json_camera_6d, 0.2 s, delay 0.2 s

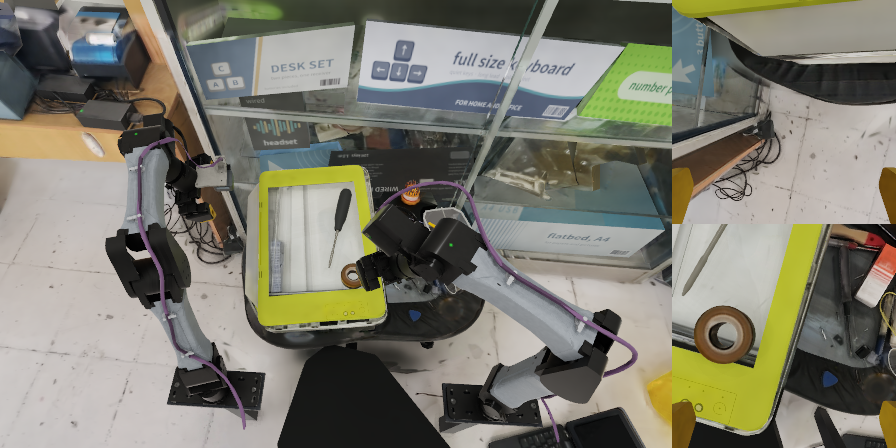R 108 80 805, -15 13 98, 93 -31 19, 92. L -298 -71 968, 35 30 89, 9 93 -35, 93. Camera 995, 0 -53 -85
{"right": {"position": [0.108, 0.080, 0.805], "rotation": [-0.332, -0.940, 0.078, 0.931, -0.313, 0.185], "gripper": 0.092}, "left": {"position": [-0.298, -0.071, 0.968], "rotation": [0.934, -0.198, -0.297, 0.086, 0.932, -0.351], "gripper": 0.093}}

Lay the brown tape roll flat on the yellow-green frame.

{"right": {"position": [0.106, 0.078, 0.803], "rotation": [-0.327, -0.942, 0.075, 0.932, -0.308, 0.192], "gripper": 0.093}, "left": {"position": [-0.298, -0.071, 0.968], "rotation": [0.935, -0.197, -0.296, 0.086, 0.933, -0.350], "gripper": 0.093}}
